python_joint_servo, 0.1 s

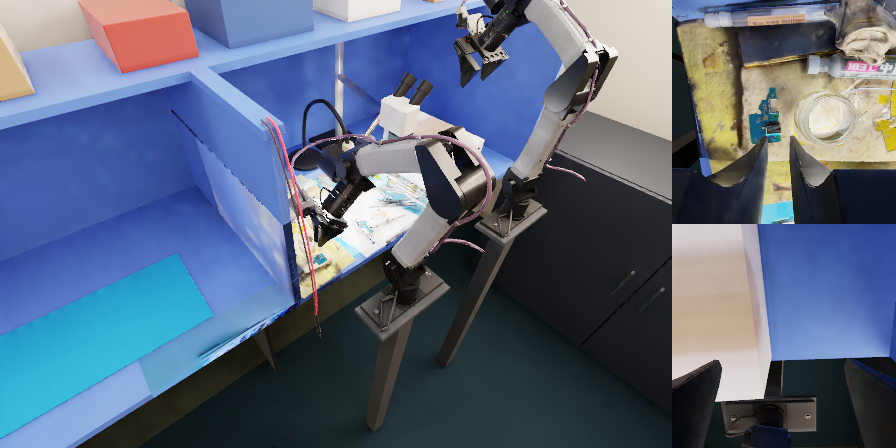R joints -12 84 111 -87 -5 -9, 274 -280 307, 50 -1 -86, -3 -100 -1, 87. L joints 2 72 42 -48 -41 -79, 216 321 68, 14 66 -74, 99 -12 8, 15. Camera -284 658 713, 56 -44 -70, -62 -79 0
right.servo_j([-0.210, 1.473, 1.939, -1.514, -0.096, -0.157])
right.gripper.move(0.087)
left.servo_j([0.029, 1.258, 0.727, -0.841, -0.723, -1.384])
left.gripper.move(0.015)

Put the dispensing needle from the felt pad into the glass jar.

left.servo_j([0.063, 1.258, 0.828, -0.881, -0.575, -1.145])
left.gripper.move(0.014)
